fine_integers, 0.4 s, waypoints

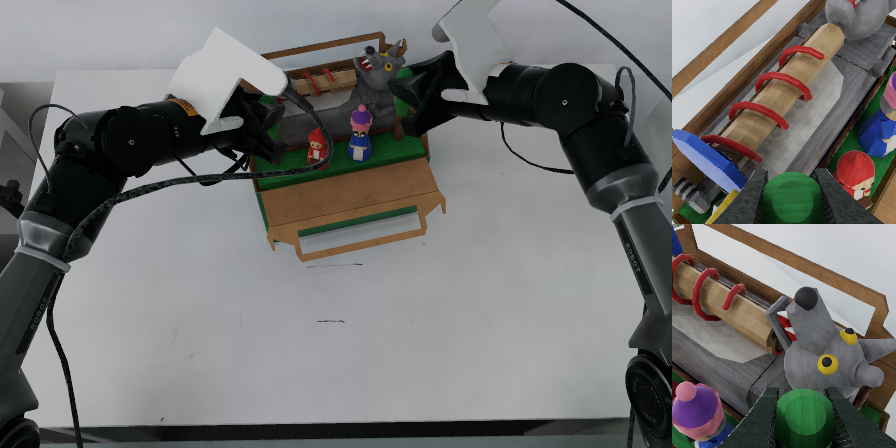R 446 -75 281, 54 64 -55, 76 -65 -2, 22. L 409 85 282, 60 -50 -63, -63 -77 1, 22. Camera 4 -3 850, 42 1 -91, 0 -100 -1
44634,-7498,28122,-22333,-10069,-11943,2169,40885,8538,28225,24456,-8700,11602,2193

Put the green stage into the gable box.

43844,-7041,22477,-22195,-10288,-11596,0,40555,8431,22525,24456,-8829,11559,0
